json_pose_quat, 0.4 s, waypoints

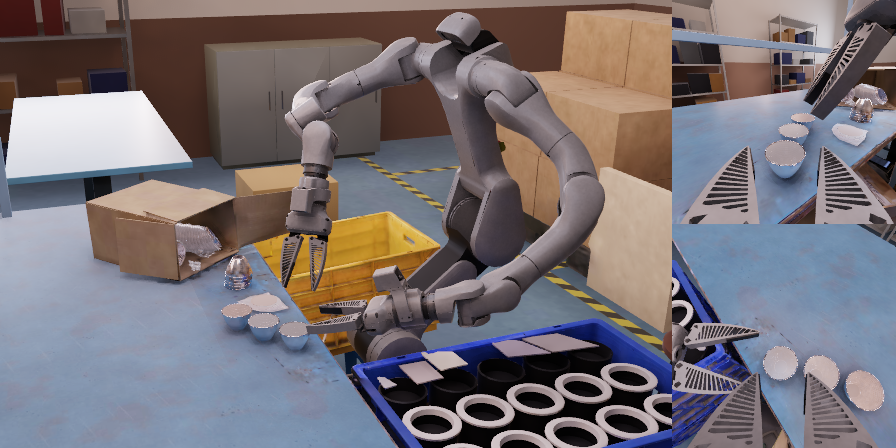R 499 223 135, 29 40 -87, 81 -58 0, 58. L 479 297 77, 79 -56 -24, -58 -82 -1, 89. Camera 968 1747 857, -32 -88 -34, -94 34 0
{"right": {"position": [0.499, 0.223, 0.135], "rotation": [0.116, -0.859, -0.443, -0.229], "gripper": 0.058}, "left": {"position": [0.479, 0.297, 0.077], "rotation": [0.182, 0.751, -0.241, 0.587], "gripper": 0.089}}

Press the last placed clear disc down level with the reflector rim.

{"right": {"rotation": [0.118, -0.857, -0.445, -0.231], "gripper": 0.060}, "left": {"position": [0.472, 0.301, 0.088], "rotation": [0.185, 0.756, -0.238, 0.581], "gripper": 0.090}}
